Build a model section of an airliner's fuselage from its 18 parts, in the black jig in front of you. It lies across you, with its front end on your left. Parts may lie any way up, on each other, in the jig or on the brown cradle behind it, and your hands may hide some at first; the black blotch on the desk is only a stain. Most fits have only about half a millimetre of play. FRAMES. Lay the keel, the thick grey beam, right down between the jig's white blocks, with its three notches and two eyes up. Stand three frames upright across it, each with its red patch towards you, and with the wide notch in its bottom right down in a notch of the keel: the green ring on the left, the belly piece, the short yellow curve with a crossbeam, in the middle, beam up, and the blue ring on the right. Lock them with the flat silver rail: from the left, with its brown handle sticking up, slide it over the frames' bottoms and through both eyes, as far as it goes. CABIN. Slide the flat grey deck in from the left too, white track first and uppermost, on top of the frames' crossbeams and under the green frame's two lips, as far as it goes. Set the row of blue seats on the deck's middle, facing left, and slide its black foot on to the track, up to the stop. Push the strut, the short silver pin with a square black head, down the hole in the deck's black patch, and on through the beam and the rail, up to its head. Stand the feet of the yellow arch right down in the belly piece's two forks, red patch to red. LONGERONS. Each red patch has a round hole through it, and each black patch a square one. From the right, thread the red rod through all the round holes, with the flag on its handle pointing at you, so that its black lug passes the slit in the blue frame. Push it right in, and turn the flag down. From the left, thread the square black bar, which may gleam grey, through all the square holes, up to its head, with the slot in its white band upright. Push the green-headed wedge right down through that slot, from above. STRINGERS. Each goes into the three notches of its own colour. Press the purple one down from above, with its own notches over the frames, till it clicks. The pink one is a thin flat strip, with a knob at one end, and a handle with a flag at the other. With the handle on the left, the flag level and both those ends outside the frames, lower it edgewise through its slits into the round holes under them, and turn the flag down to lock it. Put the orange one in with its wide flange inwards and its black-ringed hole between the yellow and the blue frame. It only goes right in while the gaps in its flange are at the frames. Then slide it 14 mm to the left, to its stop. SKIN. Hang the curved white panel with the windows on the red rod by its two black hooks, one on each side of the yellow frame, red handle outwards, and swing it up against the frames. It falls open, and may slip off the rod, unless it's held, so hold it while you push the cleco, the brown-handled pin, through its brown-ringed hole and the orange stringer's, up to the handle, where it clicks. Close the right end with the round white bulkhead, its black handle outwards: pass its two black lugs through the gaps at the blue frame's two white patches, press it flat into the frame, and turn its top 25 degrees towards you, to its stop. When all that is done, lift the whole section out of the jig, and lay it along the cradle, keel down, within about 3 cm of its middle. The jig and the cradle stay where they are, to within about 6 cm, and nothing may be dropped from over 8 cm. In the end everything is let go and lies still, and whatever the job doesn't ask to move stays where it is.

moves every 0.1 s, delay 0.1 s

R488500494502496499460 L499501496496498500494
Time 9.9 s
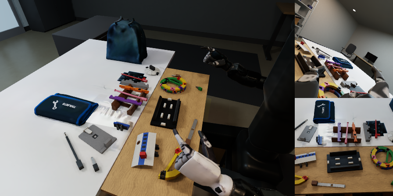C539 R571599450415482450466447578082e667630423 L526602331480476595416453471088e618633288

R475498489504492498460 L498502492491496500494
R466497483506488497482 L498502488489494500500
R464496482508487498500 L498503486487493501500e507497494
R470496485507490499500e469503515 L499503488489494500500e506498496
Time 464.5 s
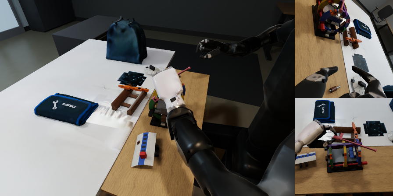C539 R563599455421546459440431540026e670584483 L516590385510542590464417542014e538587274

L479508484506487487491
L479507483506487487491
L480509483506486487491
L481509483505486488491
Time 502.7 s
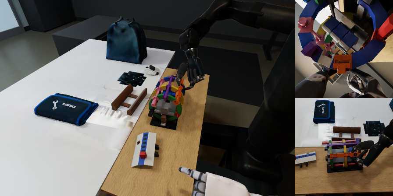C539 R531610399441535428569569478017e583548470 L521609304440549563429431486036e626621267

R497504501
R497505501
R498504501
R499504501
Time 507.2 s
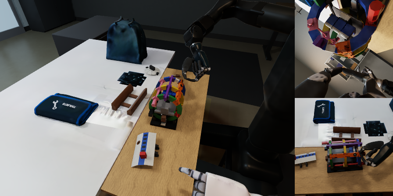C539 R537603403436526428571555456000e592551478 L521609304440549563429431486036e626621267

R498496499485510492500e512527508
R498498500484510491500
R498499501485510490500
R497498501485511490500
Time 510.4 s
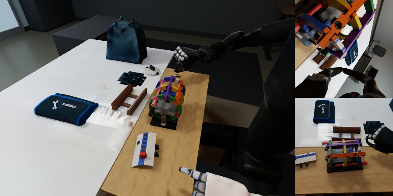C539 R527601417422552465468419451000e619592480 L521609304440549563429431486036e626621267

hold
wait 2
R500503503494503495500
R500505506489505489500
R501508506487505487500
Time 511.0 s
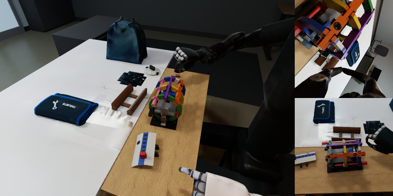C539 R527602418425555464460418459000e620593480 L521609304440549563429431486036e626621267

R501507506486505487500
R502508505486505487500
R502507505486505487500e509514494
R503507504486504487500e509515493
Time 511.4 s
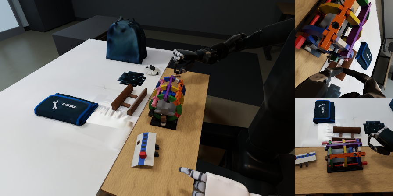C539 R527604420433561458443421477000e622595479 L521609304440549563429431486036e626621267

R503507504485504488500
R504509504486504487500
R504509504486504487500
R504507503485503488500
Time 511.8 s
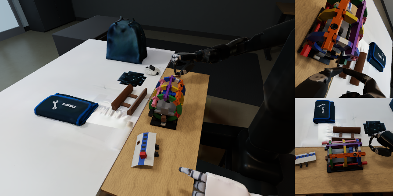C539 R528607421442563448428431496000e625599477 L521609304440549563429431486036e626621267

R504506503485503488500
R504507503486503488500e507511493
R504506502485503488500e507512492
R505506501484503488500
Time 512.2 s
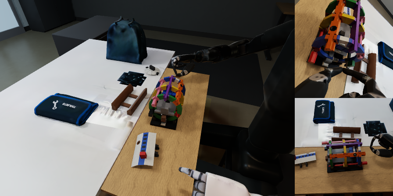C539 R530609422451560437417445512000e627602476 L521609304440549563429431486036e626621267

R505506502484503488500
R505505502484502489500
R505505502485502489500
R505505502484502489500
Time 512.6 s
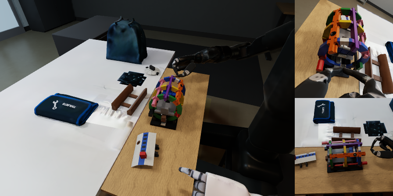C539 R532610422457553427411461524000e629604474 L521609304440549563429431486036e626621267

R504505502484502489500
R504505502484502489500e504498502
R505504502484502489500e504495505
R505503503484502490500
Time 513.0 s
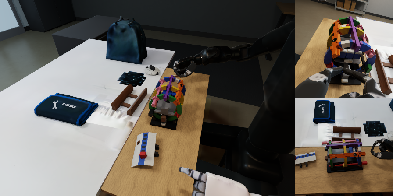C539 R534611420465537414406486532000e631606473 L521609304440549563429431486036e626621267

R503502506485502491500
R504503506484502490500e505495505
R504503504483502490500e504492507
R504502505484502491500
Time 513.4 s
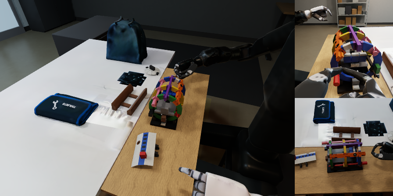C539 R536611421468520407406508534000e632605474 L521609304440549563429431486036e626621267

R503500506484502492500
R503499505483502493500
R504500505483502493500e505493506
R501500497486502494500e499491507
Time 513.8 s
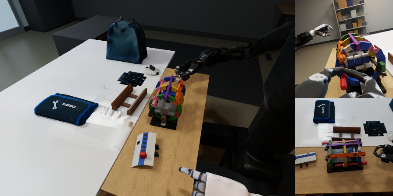C539 R537610422467503406408523532000e634605474 L521609304440549563429431486036e626621267

R499503491493501495500
R496498492496501499500
R496497491
R496498491e490491506
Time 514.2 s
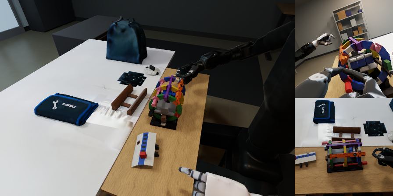C539 R537611420465494406411532531000e633604475 L521609304440549563429431486036e626621267

R497498491e489487508
R497498491
R496497495
R496497494
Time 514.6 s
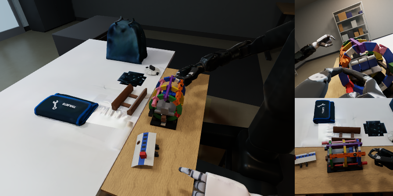C539 R536610416466493406410532531000e630602476 L521609304440549563429431486036e626621267

R498499496e493493504
R498499498e494492505
hold
R498498503
